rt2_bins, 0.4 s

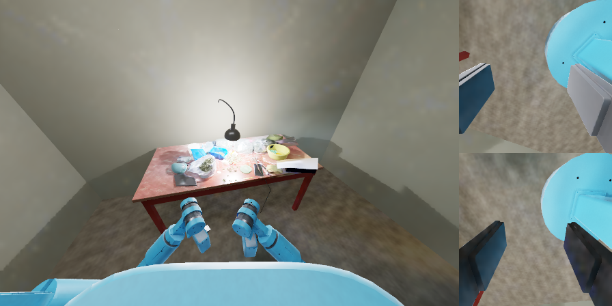R 321 -72 101, 0 0 -100, -100 -5 0, 49. L 330 146 102, 0 0 -100, -77 -64 0, 61. Base. Camera 53 0 798, 83 0 -55, 0 -100 -1

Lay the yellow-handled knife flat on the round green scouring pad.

0 128 128 128 128 128 128 79 128 128 128 128 128 128 41 143 122 129
